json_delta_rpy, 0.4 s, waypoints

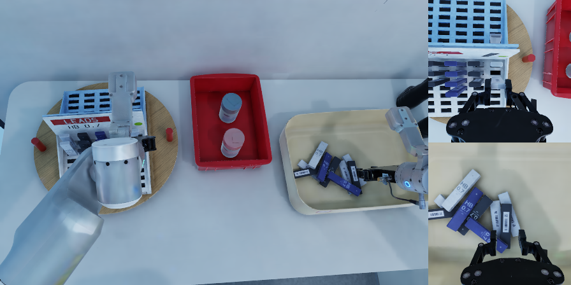R 525 -248 86, 34 4 -94, 12 -99 0, 31. L 567 290 180, 52 3 -86, 8 -100 1, 19. Camera 300 203 868, 35 -10 -93, -3 -99 10

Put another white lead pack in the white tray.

{"right": {"position": {"x": 2.8, "y": -4.5, "z": -7.9}, "rotation": {"roll": 0.1, "pitch": 4.0, "yaw": -2.2}}, "left": {"position": {"x": 9.1, "y": 1.7, "z": -3.1}, "rotation": {"roll": -0.1, "pitch": 1.0, "yaw": 0.1}, "grip": 0.10}}
